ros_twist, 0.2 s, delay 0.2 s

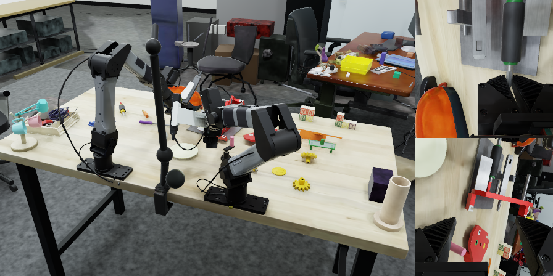R 242 -74 127, 77 35 -53, 51 14 85, 93. L 411 89 47, 46 -43 -77, -81 16 -57, 9. Camera -879 -484 740, 81 31 -49, 36 -93 0

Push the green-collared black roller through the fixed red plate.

right_twist: {linear: {x: 0.000, y: 0.000, z: 0.000}, angular: {x: 0.00, y: 0.00, z: 0.00}}
right_gripper: {position: 0.093}
left_twist: {linear: {x: -0.004, y: -0.009, z: 0.001}, angular: {x: 0.00, y: 0.00, z: 0.00}}
left_gripper: {position: 0.000}
